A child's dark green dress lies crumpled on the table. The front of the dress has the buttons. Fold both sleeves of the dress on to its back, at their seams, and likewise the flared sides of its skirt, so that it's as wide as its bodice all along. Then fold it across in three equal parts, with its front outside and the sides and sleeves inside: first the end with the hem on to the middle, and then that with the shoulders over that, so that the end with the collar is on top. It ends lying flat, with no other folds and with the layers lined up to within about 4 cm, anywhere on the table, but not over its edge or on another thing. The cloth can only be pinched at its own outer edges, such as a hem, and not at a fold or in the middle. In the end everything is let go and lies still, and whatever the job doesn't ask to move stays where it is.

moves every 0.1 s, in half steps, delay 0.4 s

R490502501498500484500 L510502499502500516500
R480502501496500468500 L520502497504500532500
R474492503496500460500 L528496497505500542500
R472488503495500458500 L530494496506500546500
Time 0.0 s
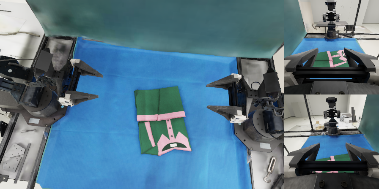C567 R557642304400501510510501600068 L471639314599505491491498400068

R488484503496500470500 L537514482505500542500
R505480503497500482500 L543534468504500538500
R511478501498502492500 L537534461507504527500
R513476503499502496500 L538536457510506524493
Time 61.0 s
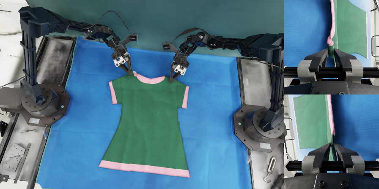C567 R542707351454565440508571570009 L494705362550562439495432427011

R505502511 L494508502
R504502509 L496506499
R504502507 L496504499
L498502499
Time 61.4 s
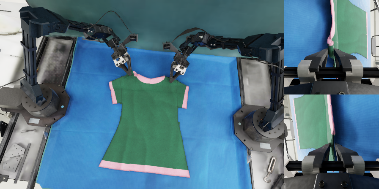C567 R542707352453565440508571570009 L493705362550561439496431427011

hold
hold
hold
R510504499 L518504499
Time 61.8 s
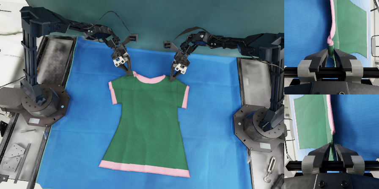C567 R542708353453565440508571570009 L493706362550561439495431428011

R521506501 L537508499
R521506501500500500539 L533504500498500501537
R514504498499500498539 L521500494500502500537
R507500494499500498531 L511498495500500500529
R502498493498500499510 L509498496500500500510
R502498493 L507496496
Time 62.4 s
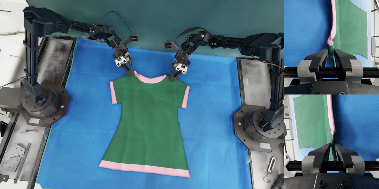C567 R544709354453565440507570571017 L496707363550561439496431428017

R500498494 L509496496
R502498493 L507498496
R500498494 L505498497
R511480501504494499500 L487482499504506499500
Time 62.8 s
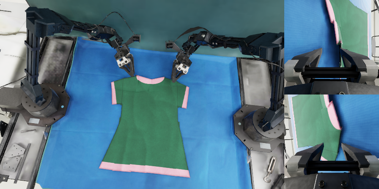C567 R545709354453565440507570571046 L497707363550561439496431428046

R523464510506488500500 L470464497507514496500
R522464507513480503500 L463462477515526494500
R518470504520474507500 L459472455521534492500
R512476497525468508500 L461482438523540492500
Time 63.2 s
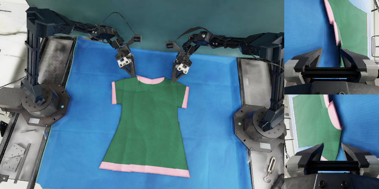C567 R546709354454565439507570571046 L497707362549561438495431428046

R510478491523468508500 L465484429523542492500
R508482481522466507500 L464486427523542492500
R507484480522466505500 L463486429523540492500
R508484481522466505500 L462488434523538492500
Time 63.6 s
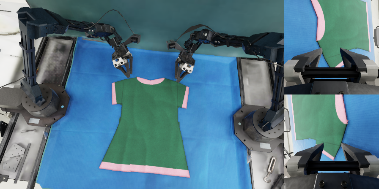C567 R550705354462570439496564576046 L492702357541566437479439423046

R508484483522466507500 L461490432521540494500
R510484483522466507500 L462490434523540494500
R508484481522466507500 L461490432523540494500
R508484481520466507500 L462490434523540492500
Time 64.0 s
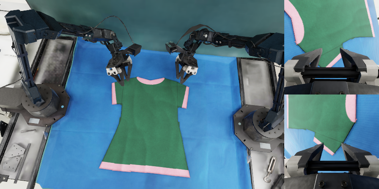C567 R553704351472576441478555581046 L487699344529573438457452424046

R508486481520466505500 L460492434521540494500
R508486481522468507500 L460492434521540494500
R508486483522468507500 L460494434521540494500
R508488481522466507500 L460494436523540494500
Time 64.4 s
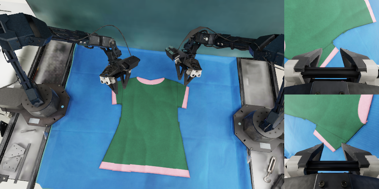C567 R556702349481581445460545580046 L482697332518580443437464431046

R508488483522466505500 L460496436523540494500
R505496480520466505500 L467506430523540494500
R503502481520468505500 L472518427523538494500
R500504485514478505500 L479518450515524496500
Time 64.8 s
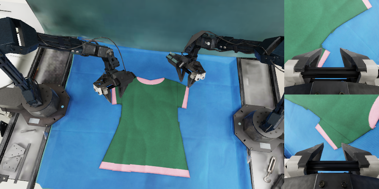C567 R558701346489587452444534575046 L477695320509586450421476444046

R498504486516478504500 L481520451516524498500
R500506485518474504500 L480522447518528497500
R499504488514480505500 L482520455514524498500
R496504486514478505495 L480522447514526498495
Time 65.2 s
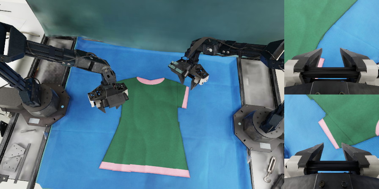C567 R560701343495592460431526567046 L473695307503592460409487462046

R500508485516474504495 L481524445517528495495
R498506486513478503500 L482522455514522498500
R498506486514478505500 L480524449516526498500
R500508485516474504500 L482526449520528497500
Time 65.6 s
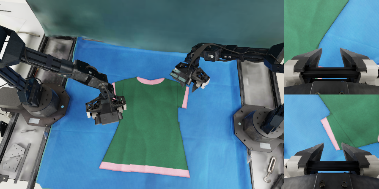C567 R561703341498594467422520560045 L472697299500595468404492474045

R499504488514480505500 L487522458515524496500
R496506485514476505500 L489520449515528496495
R500508484516472504500 L495520448519528493495
R499508488513480503500 L495516456515522494500
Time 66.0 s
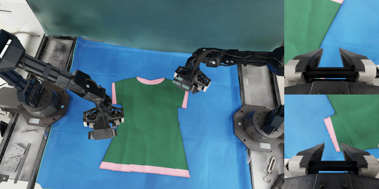C567 R562704339501597474414514550042 L469700289498597477401496489042

R498506486513480503494 L494516454515524494500
R497506490513480503494 L498518459515522496500
R499508488513478503500 L497518455515524496500
R497504490509486502500 L496512470510516497500
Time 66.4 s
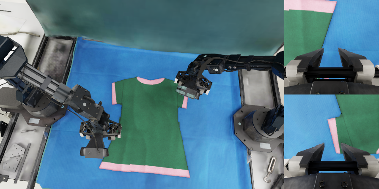C567 R562705337502598482408509539042 L466703279498599486400499506038

R498504492507488502500 L501510479509512496500
R496504493507488502500 L502510483509510496500
R496504493507488502500 L501510479507512496500
R496504493507488502500 L499508480508512498500
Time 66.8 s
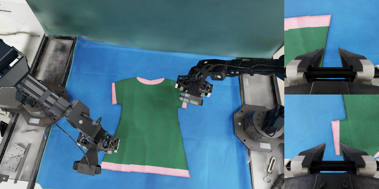C567 R562706335502599489405506530037 L465705271499600493402501519038

R498504494504490501500 L500508484506510498500
R497504495504490501500 L501508487506508498500
R497502495504492501500 L501508487506508498500
R496502493505492503500 L501506487505506497500
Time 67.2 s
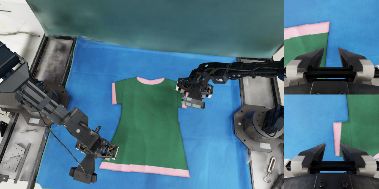C567 R563707334502600492403504525037 L465706268501600497403502525038

R497502495504492501500 L502506491506504498500
R495502497 L503504497
R494502500 L504504501
R495502497 L505504503
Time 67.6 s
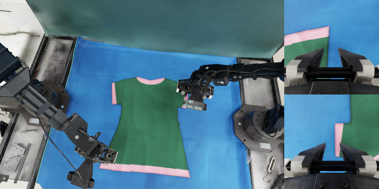C567 R563707334502600494402503521037 L464706265501600500404501530038

R495502497 L503504503
R496502499 L503504503
L502502501
hold
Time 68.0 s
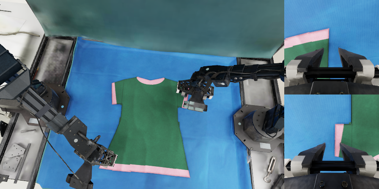C567 R563707333502600495402503519037 L464707264501600501405501531038

hold
hold
hold
R495514503500502500500 L505514497500506500500
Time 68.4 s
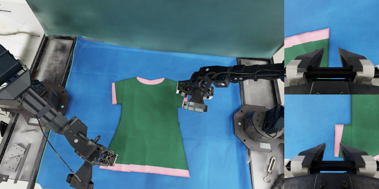C567 R563707333502600496402503519037 L464707265502600501405501530038

R489522505500504500500 L510522491499512498500
R487522507 L512524489499512498500
R491520506 L508522492500510500500
R493518504501504502500 L507518494500508500500
R493516504 L505518495500506500500
R495512503 L503512495
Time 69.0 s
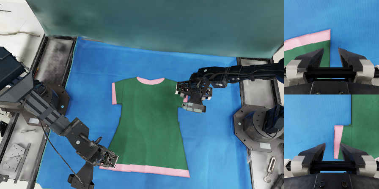C567 R562710334502600495402503519037 L466710264502600501406502534038

R499516502 L501512496
R502522501 L501512498
R504524501 L500516500
R506524500 L498512501
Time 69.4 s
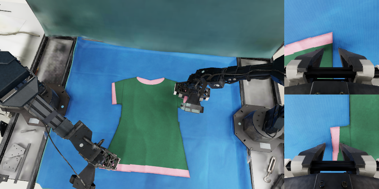C567 R560712334501600496402502519036 L466713263502600501407501537038

R508522498497504497500 L498510501
R510522497497506497500 L496508501
R510522497497506497500 L494510502
R512522497497504495500 L496508501
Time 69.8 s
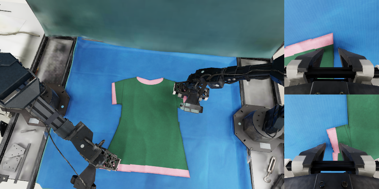C567 R559712334499600497402500519035 L467714262503600501407502537037

R512522497497504495500 L496508501
R514522496497504495500 L494508502
R512522497497504495500 L495508503
R512522497497504495500 L495510503
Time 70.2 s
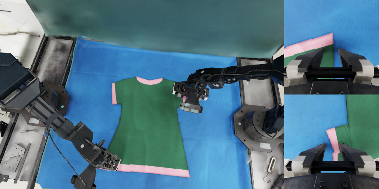C567 R559712335499600497402499519035 L467714262503600501407503537037

R514522496497504495500 L494508502
R514522496496504493500 L495508503
R514522496496504493500 L495510503
R514522496496504493500 L495510503
R515522496496504493500 L495508503
R515522496497504495500 L495508503
R515516496497504495500 L495508503
R515510496497504495500 L495506503
R515506496497504495500 L495506503
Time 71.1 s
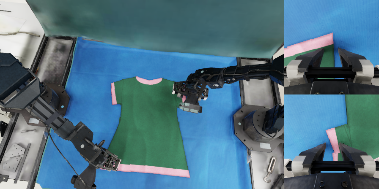C567 R559712335498600497402499519035 L467714262503600500407503537037

R515508496496504493465 L495508503501502502463
R515510496496504493465 L495508503501502502463
R517510495496504493477 L489508505503502503476
R515512494497504495490 L489508505503502503477
R515510494497504497490 L489508505503502503477
R515510494497504495491 L489508505503502503477
R513512495497504495490 L489508505
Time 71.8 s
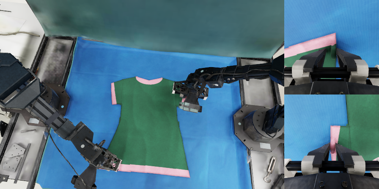C567 R559712335499600497402500519011 L468714262504600500407504538023

R515510494497504497491 L493508504501502502488
R515510494497504495491 L497508503501500502490
R513512495497504495491 L495508503501500502490
R513510495497504497491 L495508503501500502490
